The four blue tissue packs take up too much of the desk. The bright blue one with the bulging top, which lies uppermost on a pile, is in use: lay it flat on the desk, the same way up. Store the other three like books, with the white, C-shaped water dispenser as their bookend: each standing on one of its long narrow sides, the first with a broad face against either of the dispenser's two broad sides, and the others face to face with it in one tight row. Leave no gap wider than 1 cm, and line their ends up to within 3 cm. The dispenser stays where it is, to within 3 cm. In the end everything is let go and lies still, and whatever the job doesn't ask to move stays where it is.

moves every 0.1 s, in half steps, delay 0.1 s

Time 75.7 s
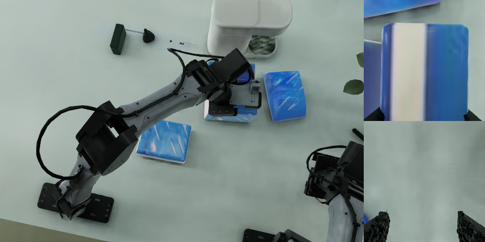C577 R582756277503597525478525406063 L530750322540592498493501400049

L502496502
L502496502
L502496502
L502496502
L502496502
L502496502
L502496502500498500517
L502496502500498500517
L502496502500498500515
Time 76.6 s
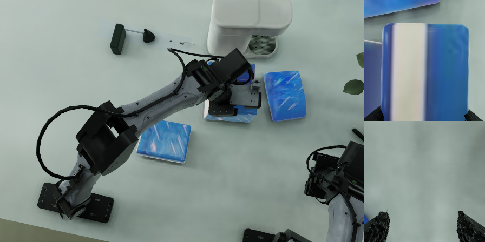C577 R582756277503597525478525406063 L530750322540592498493501400057

hold
L495506497
L495506497
L482486494497500505500
L467466489495500507500
L449446482492502512500
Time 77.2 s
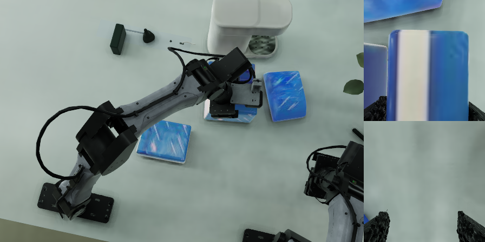C577 R582756277503597525478525406063 L530749322541591499493502400065

L436426479492502512500
L419418468492506512500
L407414459490510512500
L410420454490512512500
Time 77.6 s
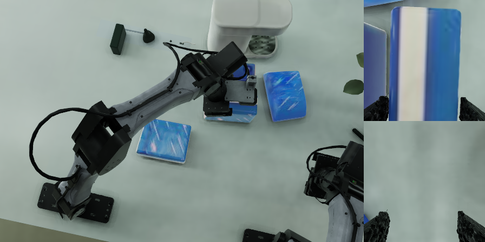C577 R582756277503597525478525406063 L524744322536593496493498400065

L401444448489514515500
L394466443485516517500
L396480443485516516500
L393496441483516518500
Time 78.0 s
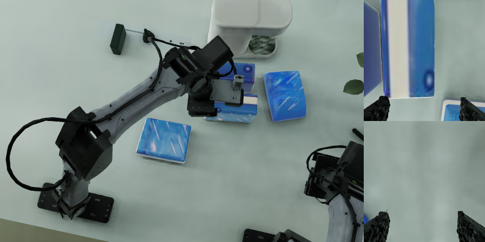C577 R582756277503597525478525406063 L515737319532594492490495401065

L395506439483514516500
L397512440481514516500
L417504448485512514500
L429500454486512511500
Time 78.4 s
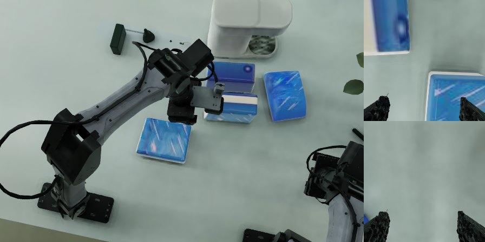C577 R582756277503597525478525406063 L501741314524596484486487402065

L437500454488510509500
L436500452486510509500
L439498456488508509500
L446494458488508509500
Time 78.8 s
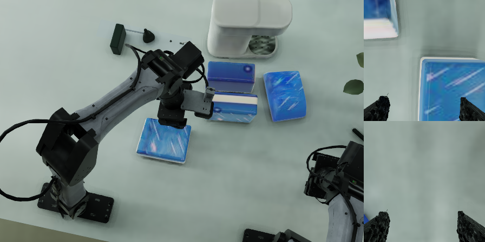C577 R582756277503597525478525406063 L495744312520596480484483403065

L450492460490506508500
L455490461489506506500
L455490461490506508500
L455490461490506508500
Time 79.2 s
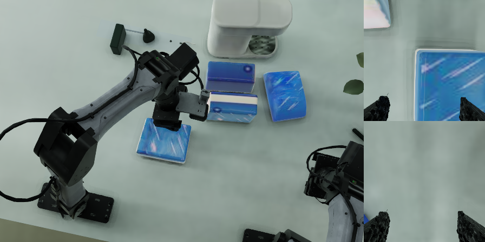C577 R582756277503597525478525406063 L491746311518596478483481403065

L455490461490504508500
L457488462489504506500
L462484465491504506500
L466482466491504506500
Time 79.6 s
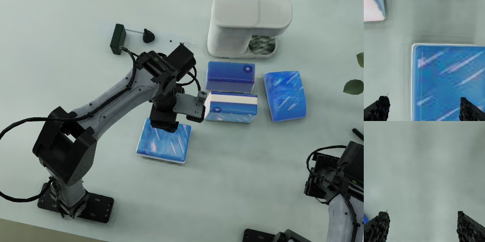C577 R582756277503597525478525406063 L490747310517596476483479404065

L468482464491504506500
L468482464491504506500
L468482464491504506500
L473484469493502506500
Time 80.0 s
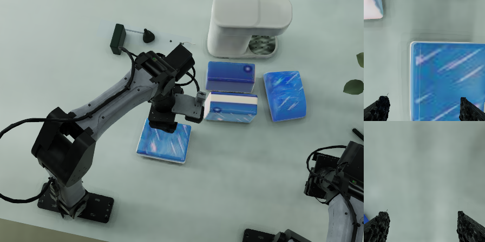C577 R582756277503597525478525406063 L488746309517596476482479404065

L481490478493502504500
L486498485495500503500
L494502491
L497502497
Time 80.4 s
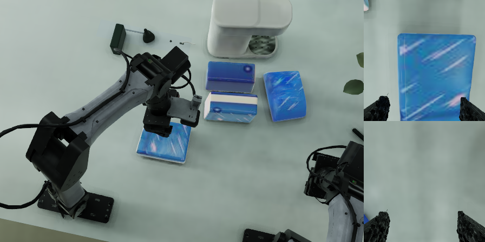C577 R582756277503597525478525406063 L486745306515595473481476405065

hold
hold
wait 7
L501526496500500500528
L500550490500500500528
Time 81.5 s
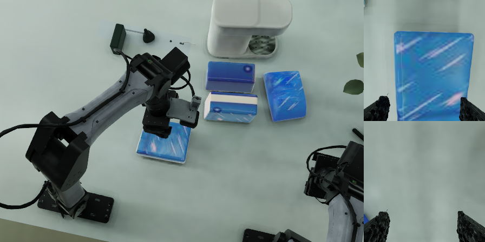C577 R582756277503597525478525406063 L485745306514595472482475405071

L503548493502500500515
L511544496505500497500
L518538498509500494500
L516532499507500494500
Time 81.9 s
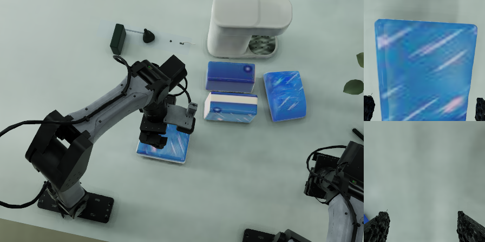C577 R582756277503597525478525406063 L482752302512594469482472406092

L517520494507500494500
L518508490509500494500
L516506490507500494500
L514510491505500495500
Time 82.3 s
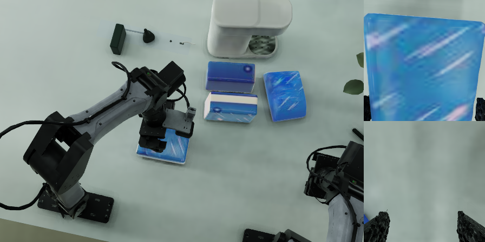C577 R582756277503597525478525406063 L482754301513595470483473405092

L515518495
L516518497
L516518497
L516520499
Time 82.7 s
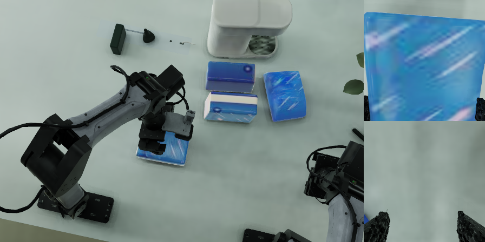C577 R582756277503597525478525406063 L482756299514595471483474405092

L516524501
L516526499
L516524499
L514520499
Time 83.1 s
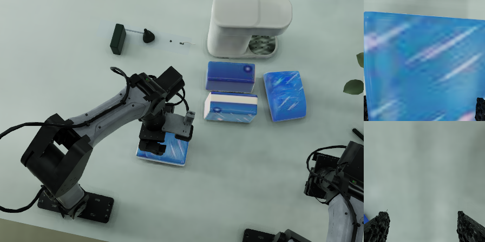C577 R582756277503597525478525406063 L482757299514595472483475405092

L515518501
L515518501
L514516499
L514516499
L515516501
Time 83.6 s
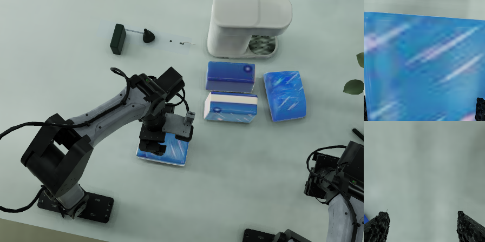C577 R582756277503597525478525406063 L482758299515595472482475405092

L511514502
L507514503
L502512502
L503508503
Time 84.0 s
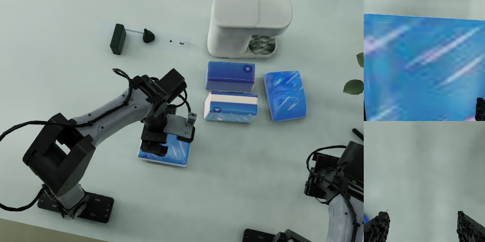C577 R582756277503597525478525406063 L483758299515595472482475405092

L503506503
L503506503
L501504504
L501504504
L501504504
L501504504
L501504504
L501504504
L501504504
L501504504
L500504498506502501495
L498506492508502500495
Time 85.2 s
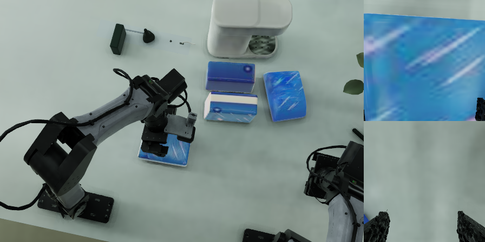C577 R582756277503597525478525406063 L483759299515595471483474405092

L498504490512502499495
L498502490514502499495
L496502489518502498495
L492500491522502499495
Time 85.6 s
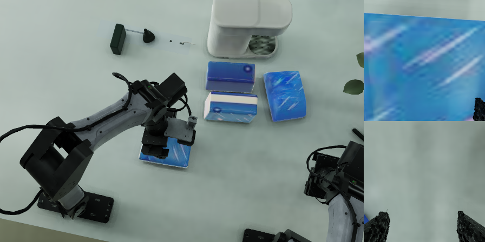C577 R582756277503597525478525406063 L484759296517595473482476404088

L488498490527502500508
L486498491531500501500
L483496489535500503500
L481494488538498504500
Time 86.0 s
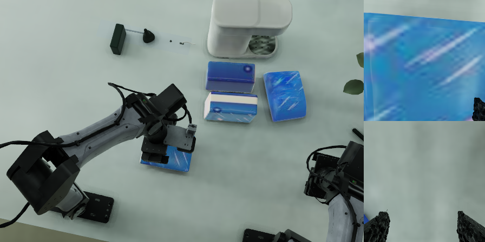C577 R582756277503597525478525406063 L485757294522596483481487403087

L479496486540498504500
L475496487540496504500
L473494487542494503500
L473494487542494503500
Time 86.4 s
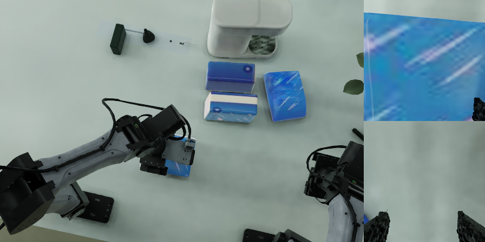C577 R582756277503597525478525406063 L485755290525597502480507402087

L472496492540492504500
L471496496536490505500
L470498502532488505500
L468496505532486505500
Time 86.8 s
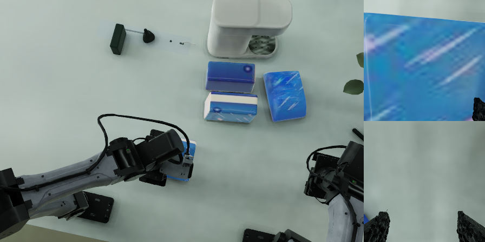C577 R582756277503597525478525406063 L485753287528594518479524405087

L469496507531486503500
L469494507533484501500
L467492509533484501500
L468490511535482501500
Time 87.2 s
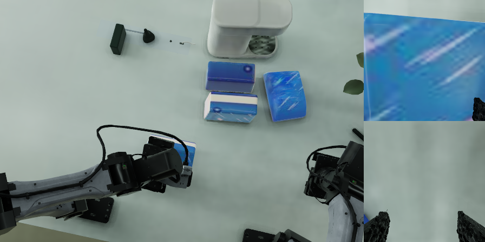C577 R582756277503597525478525406063 L485752285530590530481537409087

L466490513535482501500
L467488515534482499500
L465486518536480498500
L465484518536480498500
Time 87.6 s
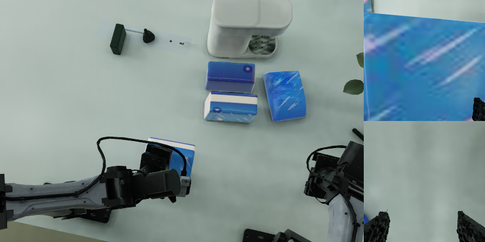C577 R582756277503597525478525406063 L485752282532584543484550415087

L464482512544480495500
L464480506550482493500
L461488498552486495500
L458494495551488497500
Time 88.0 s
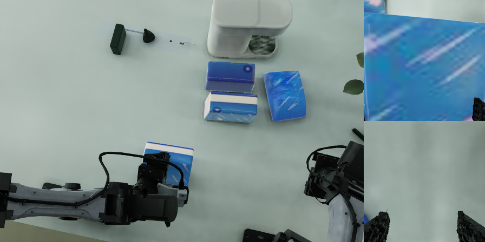C577 R582756277503597525478525406063 L483751278535573559487566426087

L456498487530490506500
L452498478507492513500
L454494467481492516500
L454492457466494522500
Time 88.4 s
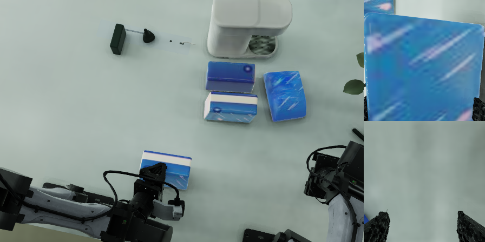C577 R582756277503597525478525406063 L482751273537564568488575435087

L455492452458496523500
L454492449454498524500
L457474460454502524500
L460458474458504523500
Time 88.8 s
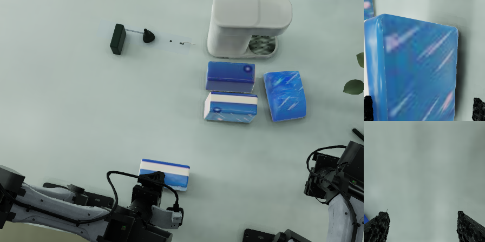C577 R582756277503597525478525406063 L480750266533577555485562423087

L473442489460500515500
L483428506465496508500
L486440511480498504500
L486454511491500504500
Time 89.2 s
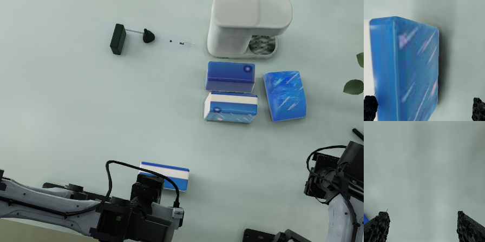C577 R582756277503597525478525406063 L480745263528588537484543411086

L480470511
L481470514
L487468517
L489466517
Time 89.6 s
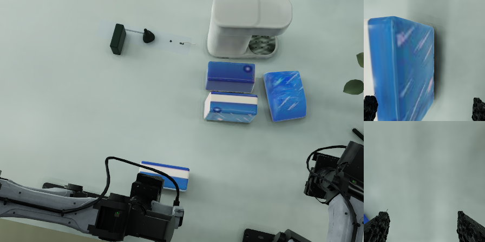C577 R582756277503597525478525406063 L479744262526591533482538409086

L491470516
L488482513
L490492510
L493498508
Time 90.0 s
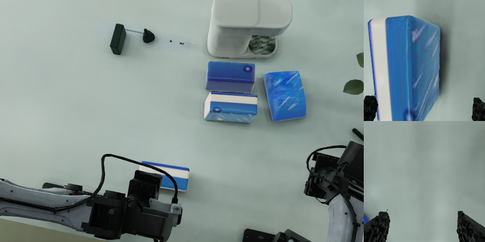C577 R582756277503597525478525406063 L478741263527590533482539409086

L499498504
L503498503
L505498503
L504498501
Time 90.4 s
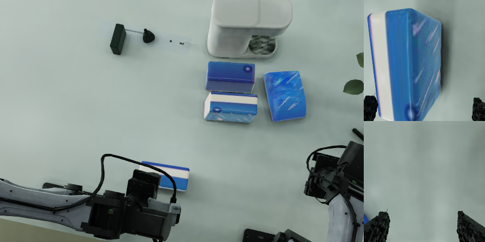C577 R582756277503597525478525406063 L477741264526590534482539410086

L504498501
L504498499
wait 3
L516500519486510501514
L531498538474520504507
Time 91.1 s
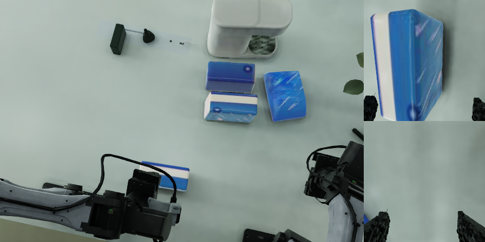C577 R582756277503597525478525406063 L477740264526590535482540410086

L532502544462516502500
L537508529457518499500
L533528501451518498500
L530540485451516498500
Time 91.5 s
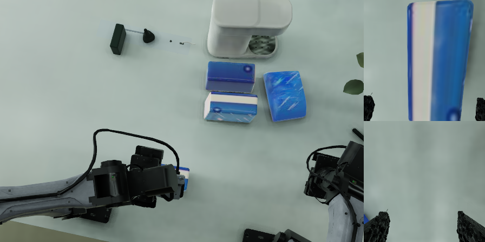C577 R582756277503597525478525406063 L478740276521595523485527405092

L527532476462516494500
L527528474470514492500
L524526476476510493500
L517532482479506496500
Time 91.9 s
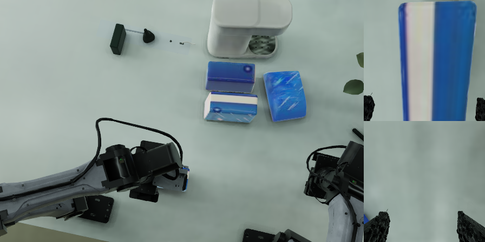C577 R582756277503597525478525406063 L480744276520598508483512402092

L513534485481506498500
L507534484483504498500
L502536483484504499500
L499538484486504503500
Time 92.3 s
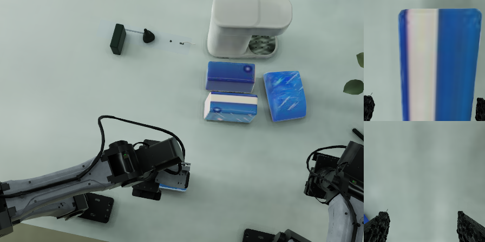C577 R582756277503597525478525406063 L481746276521598504483508402092

L499538484486504503500
L499534484488504503500
L498528482488504501500
L498526482488504501500
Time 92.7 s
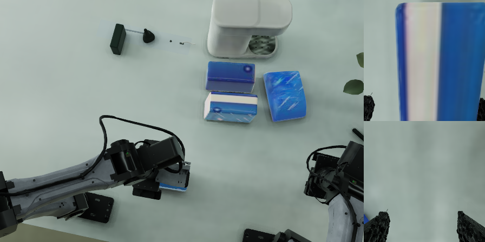C577 R582756277503597525478525406063 L480748277519598503483507402092

L498524482488504501500
L498524482488504501500
L498524482488504501500
L499520484490504500500
L502510489494504499500
